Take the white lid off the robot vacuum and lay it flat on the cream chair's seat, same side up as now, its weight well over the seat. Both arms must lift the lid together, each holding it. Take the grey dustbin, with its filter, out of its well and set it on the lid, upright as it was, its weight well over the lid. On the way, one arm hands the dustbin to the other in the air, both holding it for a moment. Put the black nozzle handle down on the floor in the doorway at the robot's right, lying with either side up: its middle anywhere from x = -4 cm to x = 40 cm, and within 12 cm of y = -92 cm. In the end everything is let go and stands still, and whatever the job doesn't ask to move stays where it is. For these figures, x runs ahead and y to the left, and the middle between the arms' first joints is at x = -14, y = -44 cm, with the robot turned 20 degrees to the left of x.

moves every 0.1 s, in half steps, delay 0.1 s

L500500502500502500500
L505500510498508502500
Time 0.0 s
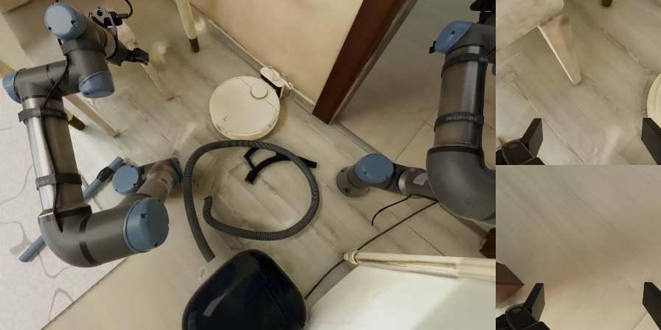C571 R671663415498589546600501503087 L395660400498588548600500503088

L510500523496516506500
L515500537493526511500
L519502549493536513500
L526506560491544515500
L535510572489550517500
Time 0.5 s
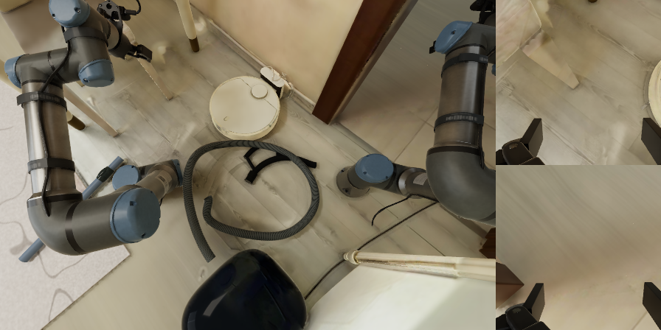C571 R671663415498589546600501503087 L397660407501590544599506485088

L544516581487556519500
L552524589487562521500
L563536594487568521500
L573546599488574523500
L585558600487576521500
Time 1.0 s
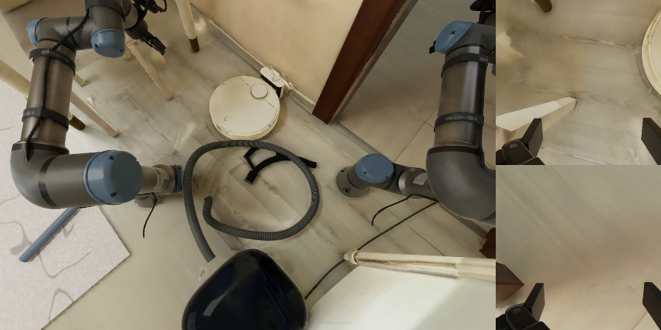C571 R671663415498589546600501503087 L409666426506594533578516440088

L597570600487578521500
L607582597487580519500
L616594590489582519500
L624604582489582519500
L629612569489580519500
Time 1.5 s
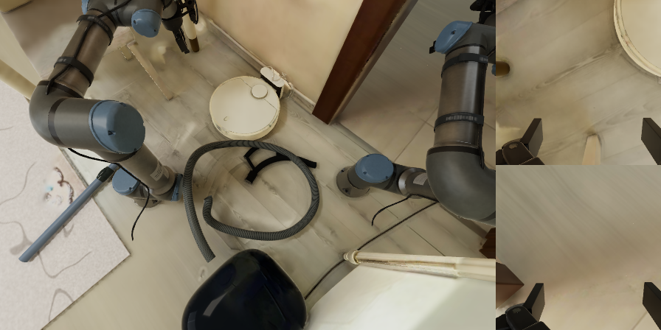C571 R671663415498589546600501503087 L432684448507598519524517404088

L630618559489578517500
L630622547489576515500
L627622535489572513500
L620620524489566511500
L609614513491560509500
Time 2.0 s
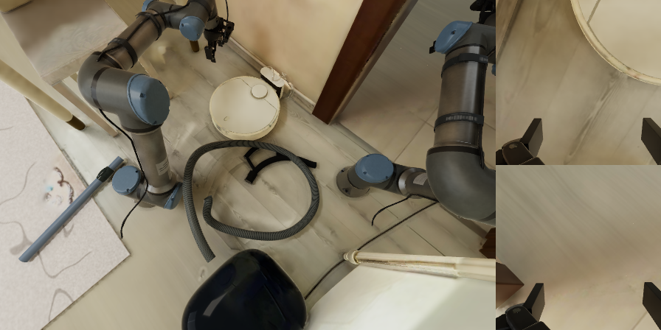C571 R671663415498589546600501503087 L462711459503600507463508407088

L599606505493554509500
L584592500492546507500
L568576499494536504500
L550556497494528502500
L532534498498516502500
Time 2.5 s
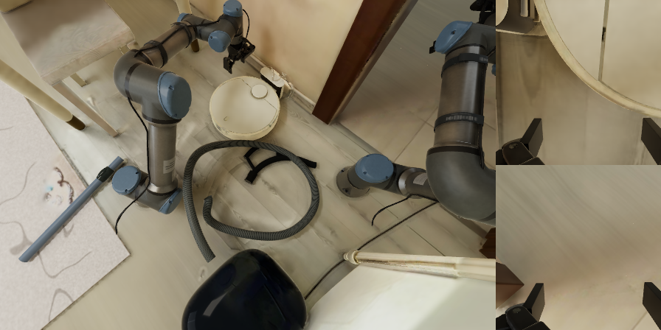C571 R671663415498589546600501503087 L482733460499600501432500427088

L514514499498508502500
L502504500
hold
hold
hold
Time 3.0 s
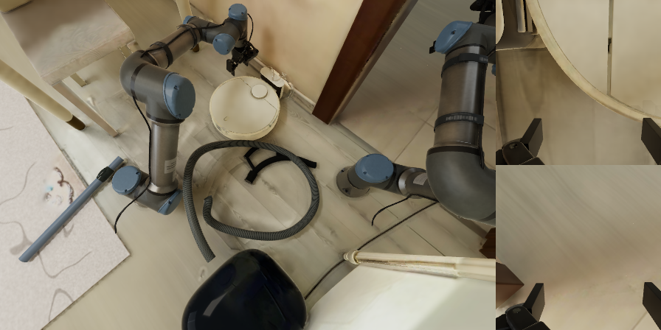C571 R671663415497589546600501503087 L484736460498600500428498431088

R492502499498498500500
R469506492494490500500
R436514480490478499500
R405520466484466499500
R382530448480456497500
R369534427474448496500
R363538403472440494500
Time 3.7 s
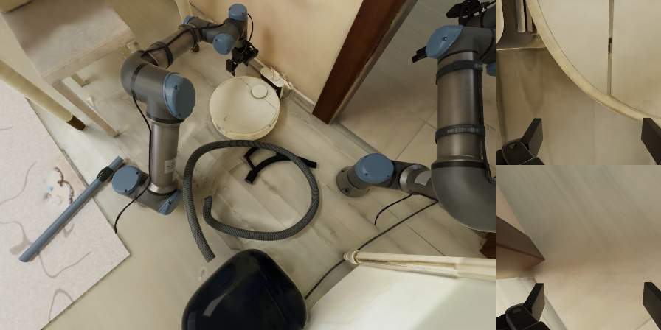C571 R653667407489594534597502525087 L484736460498600500428498431088

R370540383467432492500
R386544363467426490500
R409544350465424488500
R437542340465422486500
R467538340467422484500
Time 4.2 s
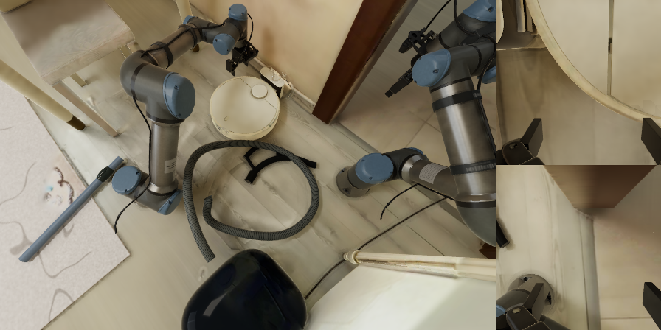C571 R627676378487599500569509571087 L484736460498600500428498431088

R499536346469422482500
R526534360471424482500
R548530378471426482500
R561524400475432482500
R569520423477440482500
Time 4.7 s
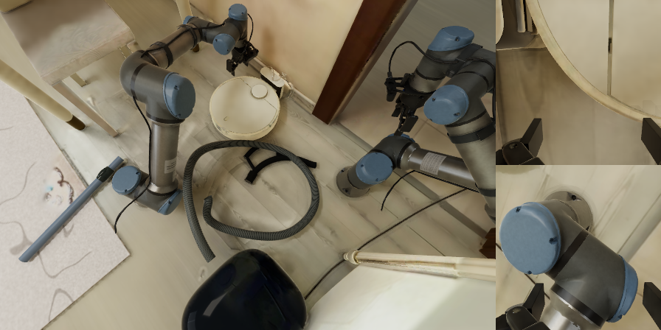C571 R630684345509596474519524595087 L484736460498600500428498431088

R568516443481448483500
R562512462485458485500
R549508477489468489500
R531506488493480492500
R514502495498492498500
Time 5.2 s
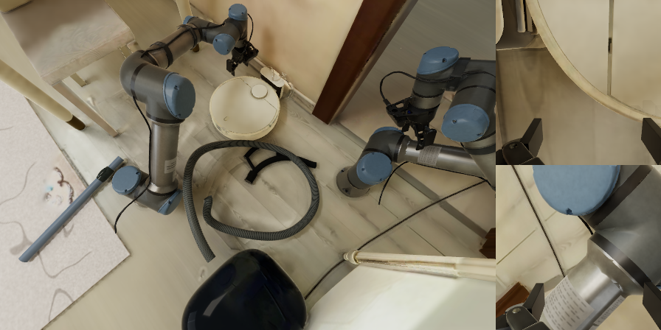C571 R643687335531590468489536593087 L484736460498600500428498431088

hold
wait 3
R494500502
R481502513502504500500
R458502529506508500500
R435504547510514499500
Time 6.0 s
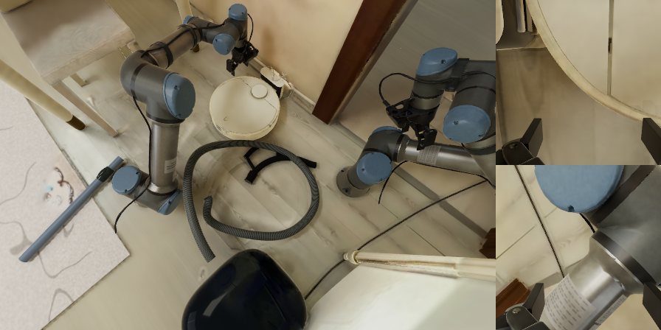C571 R642687336531590469489536593087 L484736460498600500428498431088

R416508560512516499500
R399512571514520501500
R383518580516524501500
R368526587518528501500
R358534594518532501500
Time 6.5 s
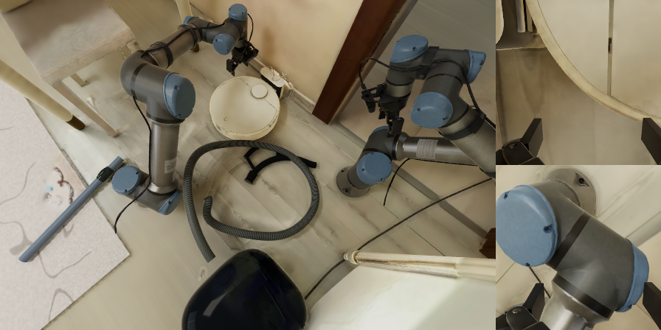C571 R620689351525594475503525597087 L484736460498600500428498431088

R350544599518534503500
R347552601518536505500
R346562599520536505500
R348570597519536507500
R352578590519536507500
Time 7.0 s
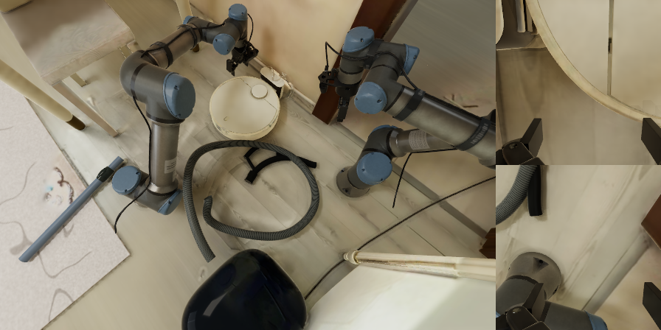C571 R585700374516597484530511595087 L484736460498600500428498431088

R360584586517538507500
R369588579515536507500
R379590573513534509500
R390588564511532509500
R406584555511532507500
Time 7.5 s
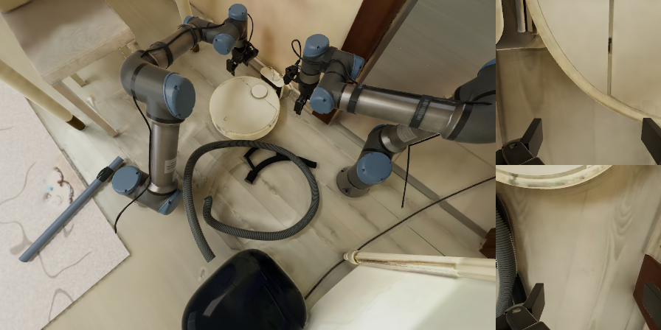C571 R554719393505600493555502583087 L484736460498600500428498431088

R419578548509528507500
R433568539509524507500
R448558528504518506500
R463544519504514504500
R479528511502508502500
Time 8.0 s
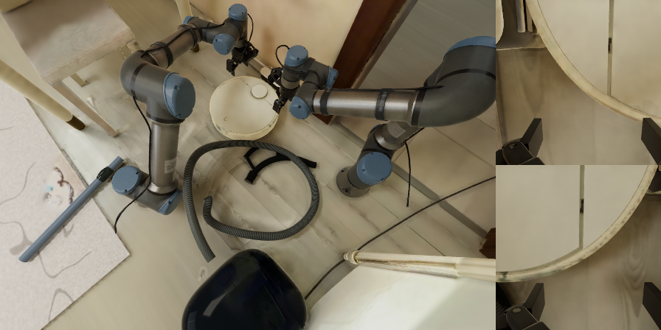C571 R537734402499600499571501571087 L484736460498600500428498431088

R490512505
R500506500
hold
hold
hold
R500504498500500498460 L500502500500500500460
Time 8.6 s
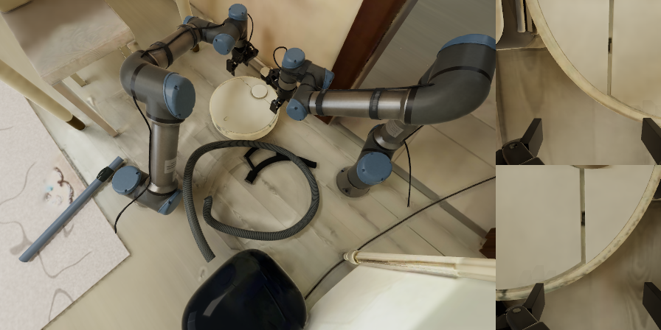C571 R535737403498600500573501569087 L484736460498600500428498431088

R502504498500500498460 L498504498500500500460
R502506498500500500460 L498504498500500500460
R502504500500498500465 L498504498500500500463
R500504500498498500481 L498500500502500500479
R502504500498500500489 L496502498502500500488
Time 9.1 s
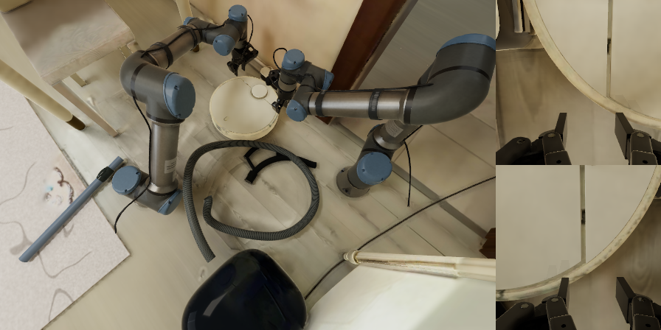C571 R536738403498600500572501569039 L484737459498600499428498431040

R500504500 L496500498
R502504500 L496498498
R502504498 L496498500
R502504498 L496500498
R502504498
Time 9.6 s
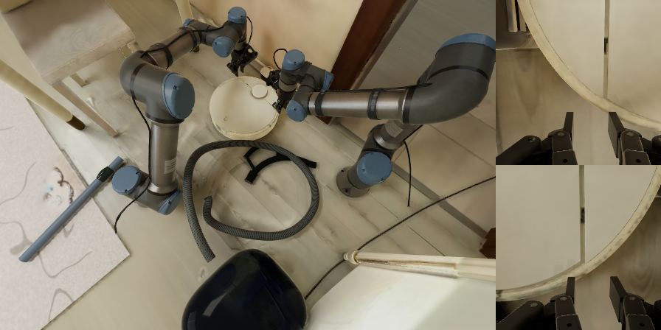C571 R536739403498600500572502569034 L483738459498600500428498431034

R500504500 L496500498
R502506498 L496498500
R502504500 L496500498
R502504498
R500504500 L498500500
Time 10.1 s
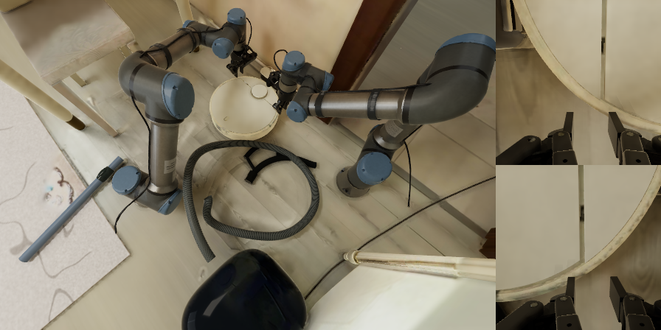C571 R536740403498600500572502569034 L483739458498600500428498431034

R500506500 L498500502
R500506500 L498502500
R500506500 L500502500
R500506500 L500504500
R500506500
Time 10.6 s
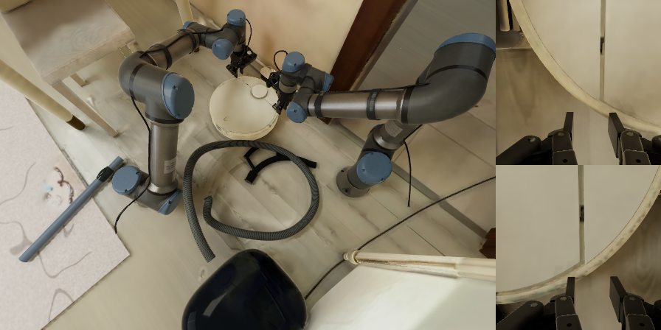C571 R536741403498600500572502569034 L483740458498600500428498431034

R500506498 L500504502
R500506498 L500506500
R500506500 L500506500
R500500500 L500500500
R500500500
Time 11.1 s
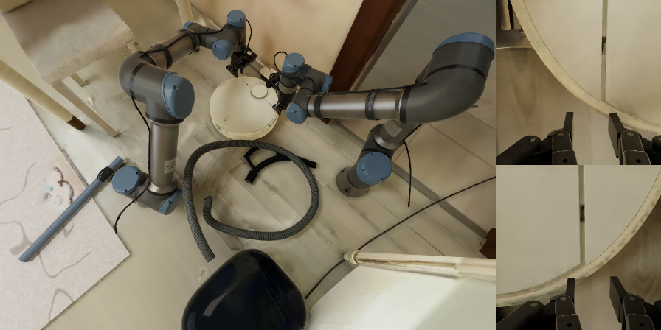C571 R536742403498600500572502569034 L483740458498600501428499431034

hold
L500498500
L500496500
L500494502
L500494502
L500494502
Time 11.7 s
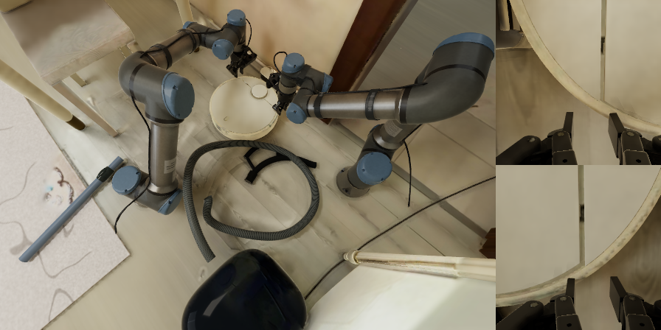C571 R536742403498600500572502569034 L483740458498600500428498431034

R498500502
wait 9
R502500498 L502500500
R504498496 L502500498
R499498492 L500500496
R493498488 L495500492
R489500485 L491502489
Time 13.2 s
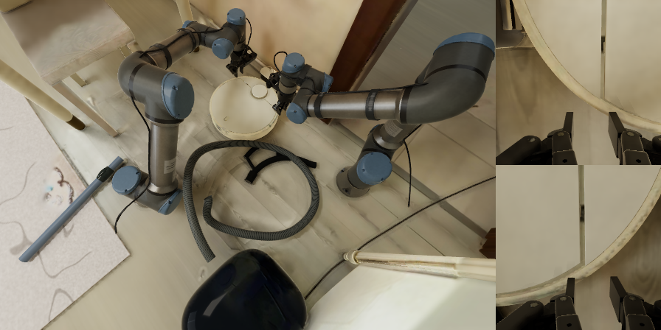C571 R536742402498600500572502569034 L482739458498600500428499431034

R487500485 L487502485
R487500483 L485502483
R485500483 L483500483
R485500483 L483502485
R485500483 L483502485
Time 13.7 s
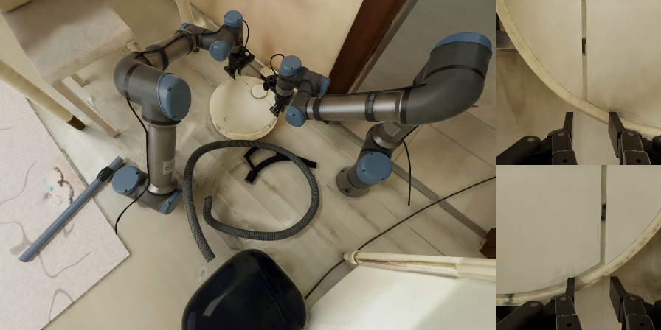C571 R533742399498600500572502569034 L479739455498600500428499431034

R485500485 L485502485
R483500485 L485502483
R483500485 L485502483
R483500483 L485502483
R485500483 L483500485
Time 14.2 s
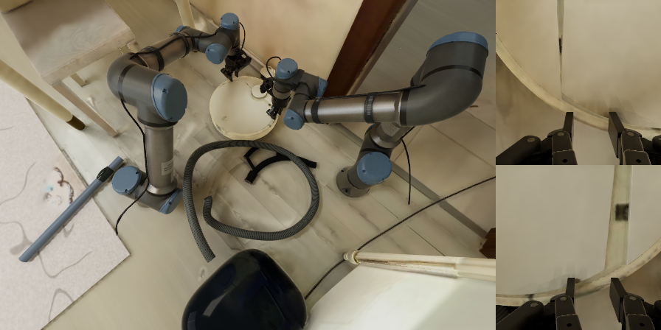C571 R529742396498600499572502569034 L476739452498600500428499431034

R485500483 L483502485
R485500485 L483502485
R483500485 L485502483
R483500485 L485502483
R483500483 L485502483
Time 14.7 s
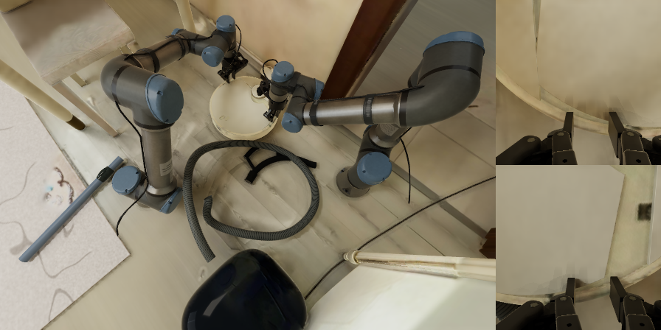C571 R526742392498600500572502569034 L472739448498600500428499431034

R485500483 L483502485
R485500483 L483502485
R485500483 L483502485
R485500485 L485502483
R485500485 L485502483
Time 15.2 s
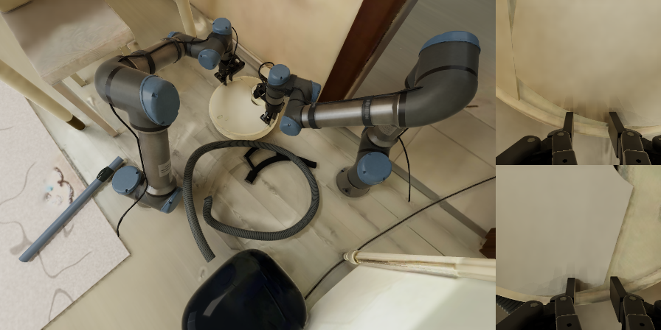C571 R522742389498600500572502569034 L469739445498600500428499431034

R485500485 L485502483
R483500483 L485502485
R485500483 L485502485
R495486486 L488488495
R505472490 L490474505
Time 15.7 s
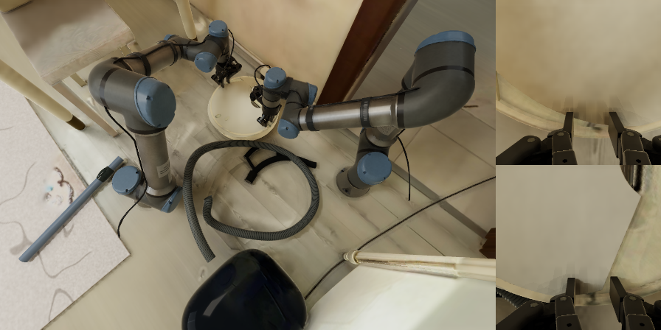C571 R519741385498600499572502569034 L465739442498600500428499431034

R508428495 L496430506
R504396498 L498398502
R500418500 L500420500
R500466500 L500468500
hold
